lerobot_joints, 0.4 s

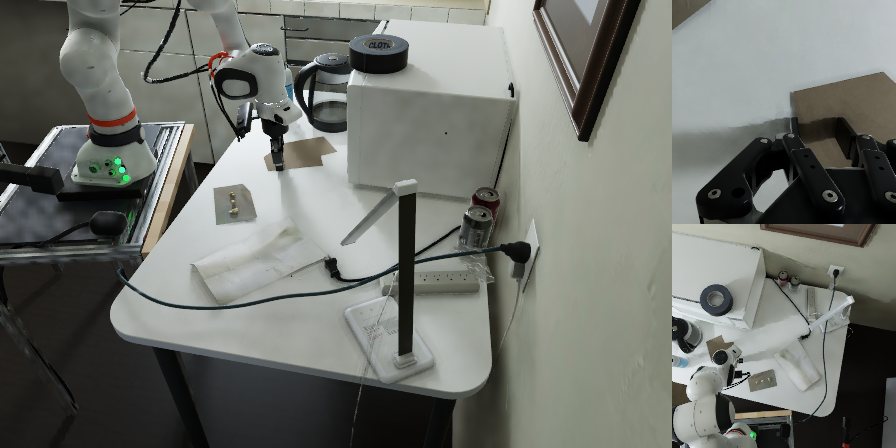R joints 8 19 -2 -152 12 173 -4, 416 39 13, 1 5 -100, 3 100 5, 40. Camera 497 -1176 795, 5 76 -64, 100 -7 0
{"j1.pos": 8.1, "j2.pos": 18.9, "j3.pos": -1.7, "j4.pos": -152.1, "j5.pos": 11.9, "j6.pos": 172.7, "j7.pos": -4.4, "grip.pos": 45}

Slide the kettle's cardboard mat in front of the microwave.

{"j1.pos": 9.5, "j2.pos": 18.5, "j3.pos": -1.8, "j4.pos": -153.3, "j5.pos": 12.5, "j6.pos": 173.4, "j7.pos": -2.5, "grip.pos": 45}
